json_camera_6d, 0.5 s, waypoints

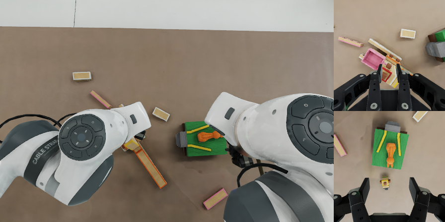R 152 63 552, -2 14 99, -22 -97 14, 67. L -123 45 664, 2 1 100, 93 36 -2, 33. Camera 864, 2 -15 -99
{"right": {"position": [0.152, 0.063, 0.552], "rotation": [-0.976, 0.211, -0.049, -0.216, -0.967, 0.137], "gripper": 0.067}, "left": {"position": [-0.123, 0.045, 0.664], "rotation": [0.364, -0.931, 0.006, 0.931, 0.364, -0.019], "gripper": 0.033}}

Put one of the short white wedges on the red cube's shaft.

{"right": {"position": [0.081, 0.028, 0.603], "rotation": [-1.000, 0.001, -0.021, -0.004, -0.989, 0.145], "gripper": 0.066}, "left": {"position": [-0.140, 0.059, 0.652], "rotation": [0.552, -0.832, -0.062, 0.826, 0.555, -0.095], "gripper": 0.033}}
